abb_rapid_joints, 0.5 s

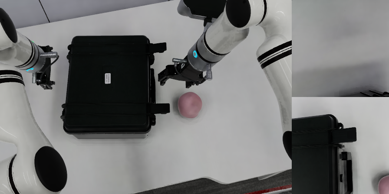R joints 59 126 -60 -55 12 91 23, 423 -75 162, 12 24 -96, -16 -95 -26, 61. L joints -69 -123 28 51 18 -79 -69, 506 223 174, 33 -2 -94, 93 -16 33, 61. Camera 115 58 842, 38 -7 -92, -18 -98 0
T_ROB_R: MoveAbsJ [59.3,126.4,-59.5,-55.3,12.3,91.2,22.6], vmax, fine, tool0;
T_ROB_R: g_MoveTo 61.4;
T_ROB_L: MoveAbsJ [-68.7,-123.4,28.2,51.1,17.9,-79.5,-68.9], vmax, fine, tool0;
T_ROB_L: g_MoveTo 61.4;

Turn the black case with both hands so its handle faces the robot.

T_ROB_R: MoveAbsJ [58.5,125.7,-66.3,-39.7,17.3,75.0,22.4], vmax, fine, tool0;
T_ROB_L: MoveAbsJ [-66.2,-123.3,28.4,37.1,18.2,-64.7,-71.5], vmax, fine, tool0;
